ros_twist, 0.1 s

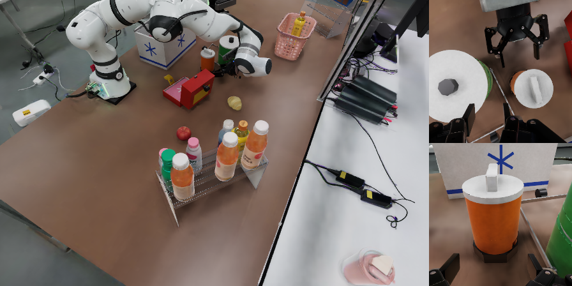R 387 -137 47, -85 16 -50, 20 98 -1, 87. L 341 -40 209, 18 -6 -98, -39 -92 -1, 40. Camera 867 -1152 877, -24 54 -81, 88 47 5

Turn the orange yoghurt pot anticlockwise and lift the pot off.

right_twist: {linear: {x: 0.000, y: 0.000, z: 0.000}, angular: {x: 0.00, y: 0.00, z: 0.00}}
right_gripper: {position: 0.087}
left_twist: {linear: {x: -0.033, y: -0.057, z: -0.011}, angular: {x: 0.01, y: -0.03, z: 0.10}}
left_gripper: {position: 0.040}
